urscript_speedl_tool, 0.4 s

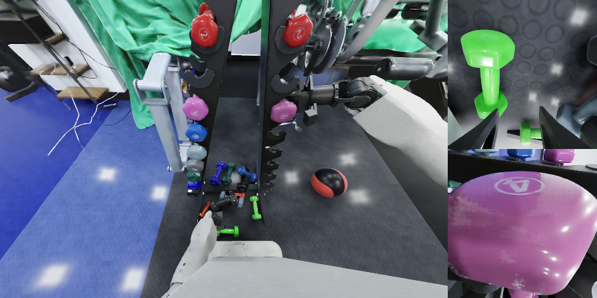R 188 294 412, -92 29 26, -31 -95 -2, 32. L -6 1051 138, 27 96 6, -13 -2 99, 43. Base. Camera 1161, 0 82 57, 100 0 0

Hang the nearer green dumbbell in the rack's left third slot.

speedl(in_tool([0.000, 0.003, -0.001, -0.01, 0.00, 0.00]), a=5) # right
rq_move(255) # right
speedl(in_tool([-0.035, -0.101, 0.084, 0.51, 0.01, 0.18]), a=5) # left
rq_move(131) # left
set_base([0.000, 0.000, 0.000])
